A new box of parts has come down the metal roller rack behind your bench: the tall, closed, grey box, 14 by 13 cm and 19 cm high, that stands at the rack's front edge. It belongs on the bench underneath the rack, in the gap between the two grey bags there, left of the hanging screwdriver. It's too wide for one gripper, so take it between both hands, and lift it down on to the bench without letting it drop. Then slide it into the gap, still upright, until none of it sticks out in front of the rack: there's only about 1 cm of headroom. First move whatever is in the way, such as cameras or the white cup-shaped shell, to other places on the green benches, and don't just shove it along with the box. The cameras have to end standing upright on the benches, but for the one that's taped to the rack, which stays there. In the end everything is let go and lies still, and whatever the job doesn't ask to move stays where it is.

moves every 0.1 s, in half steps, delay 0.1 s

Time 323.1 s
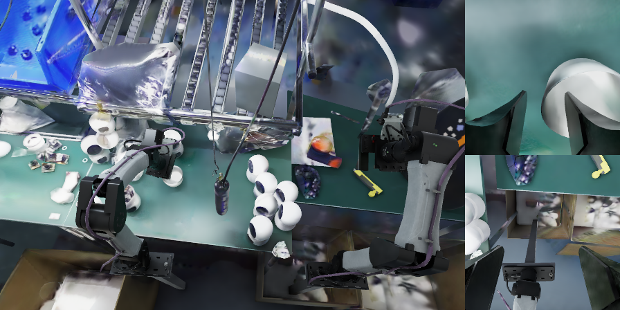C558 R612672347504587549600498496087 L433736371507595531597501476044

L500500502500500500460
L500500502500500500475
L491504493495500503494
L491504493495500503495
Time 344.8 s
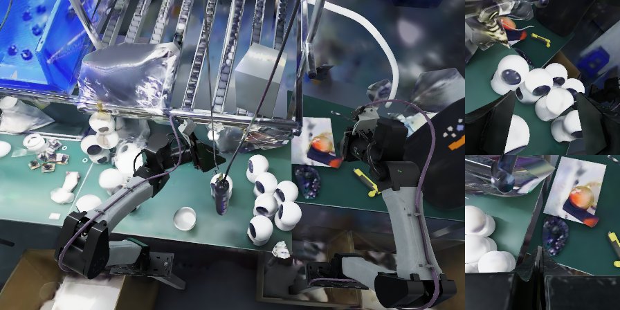C558 R588669368480549585598503521000 L492680365592507539536443426072

R445436547549484511500 L479420594463456477500
R442430552549484513500 L479424592461456476500
R442424554549484513500 L477426592461456476500
R439422558549482513500 L476430600461456476500
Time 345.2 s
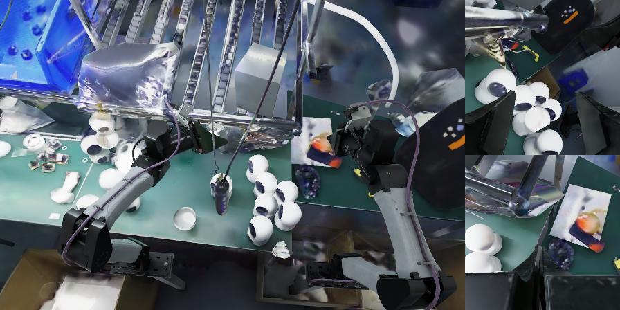C558 R581666375473535590596502528000 L493669372588506548535425444072

R437430562545482510500 L475434608459456476500
R436438564541482510500 L473440619461458478500
R439442560541482510500 L470446625462458481500
R453448544535486511500 L469462605472462486500
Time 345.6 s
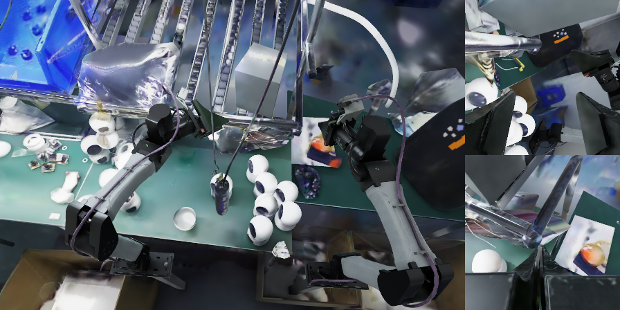C558 R573660384466519592594499535000 L494659382583508555531411467072

R454446540535486511500 L469466605472464486500
R450442541535486511500 L469462607472464486500
R453450534531486508500 L467462602479466489500
R452450538531486508500 L467462604478464487500
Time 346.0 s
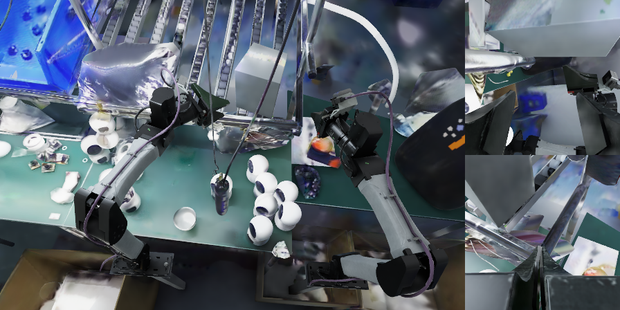C558 R566656391460506591591497540000 L495653395578513561525404488072

R452442538533486509500 L467464606474464486500
R457444532531488508500 L468466600479466489500
R457440532529488508500 L468472600479466491500
R462430529531490508500 L468480596481468493500
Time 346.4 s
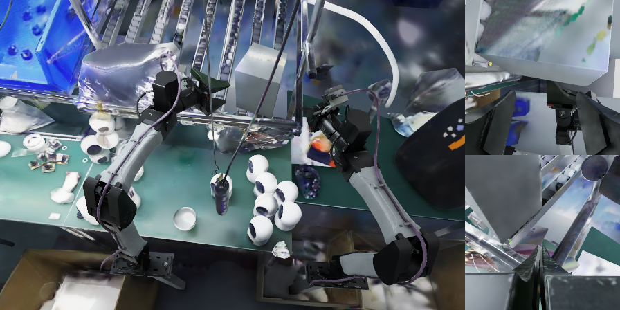C558 R562656396457501590590495543000 L496649403575516564519402502072

R464424529531490508500 L472478597485470494500
R471430518527492508500 L468490580490472497500
R474434514523494507500 L472500571496474499500
R476436513521494507500 L475502565502476500500
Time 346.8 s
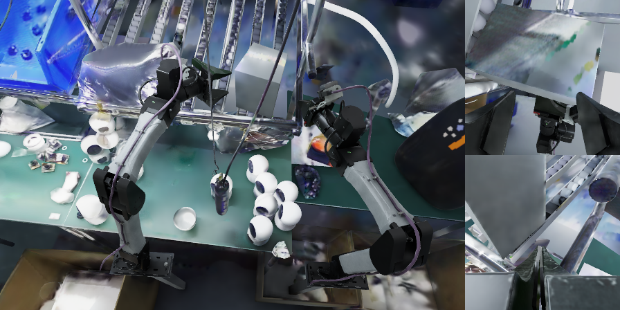C558 R558653401455495589589494545000 L497646410573519566514402513072

R478438515521496507500 L480494568508478501500
R482446514519496507500 L483492564510480501500
R484452512517496506500 L481490562512480502500
R484450512515498506500 L482490558512480502500
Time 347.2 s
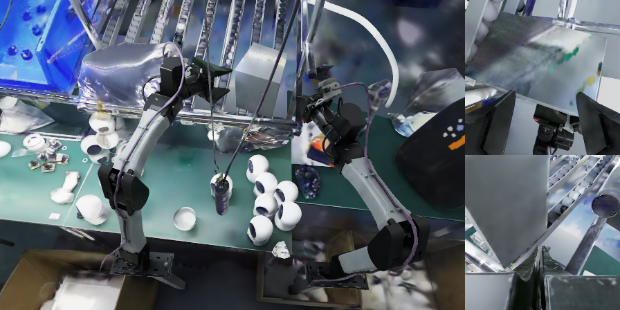C558 R556651403454491588589493546000 L498647415572520567512402516072

R482448510515498506500 L482488556514480502500
R482448510517498506500 L484488554514480502500
R487454508515498506500 L485490550514482504500
R491458507513498506500 L483488546514482504500
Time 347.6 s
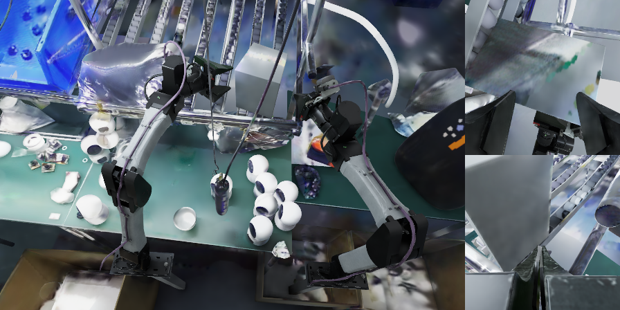C558 R555649404453490588588493546000 L499647417571519568512402516072

R493458505513498506500 L480488544512482504500
R493456503513500506500 L478490539512482504500
R493458503513500506500 L478492539512484504500
R495458503513500506500 L478494539512484504500
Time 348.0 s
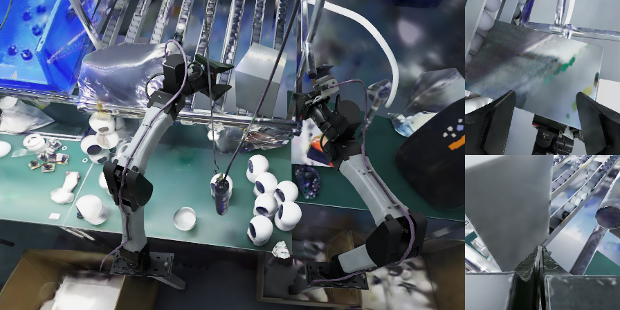C558 R555649405453489588588493546000 L500646418571519568511402515072

R494464501511500506500 L478494539512484504500
R496476499507500505500 L479494535510484503500
R498490502 L480490527510488503500
L485488518510492501500
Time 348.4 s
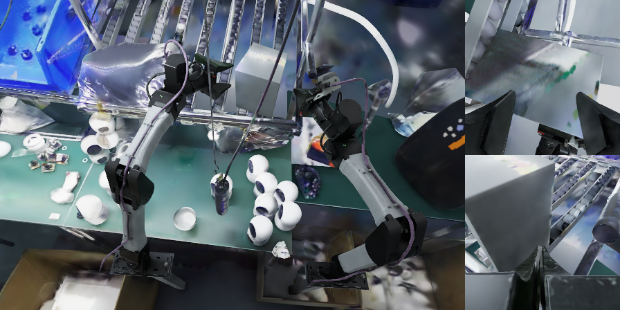C558 R553644405453483586588492547000 L499647421567519572512402515072

R502502502 L489488508510496501500
R502504500 L491492505506498501500
R502502500 L493496503
hold
